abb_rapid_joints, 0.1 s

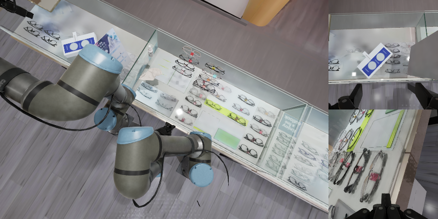R joints 26 -133 -146 -34 65 -157, 166 -57 46, 64 -41 -65, -77 -34 -55, 2. L joints -2 -84 -78 -106 72 88, 232 710 656, 34 0 -94, 0 -100 0, 88. Camera 82 -25 1207, 14 8 -99, 49 -87 0
T_ROB_R: MoveAbsJ [25.6,-133.5,-146.4,-34.0,64.8,-156.8], vmax, fine, tool0;
T_ROB_R: g_MoveTo 1.5;
T_ROB_L: MoveAbsJ [-1.9,-84.3,-78.5,-105.7,71.6,87.5], vmax, fine, tool0;
T_ROB_L: g_MoveTo 87.6;

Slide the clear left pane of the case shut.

T_ROB_R: MoveAbsJ [31.1,-138.2,-155.4,-22.0,68.7,-152.5], vmax, fine, tool0;
T_ROB_R: g_MoveTo 1.3;
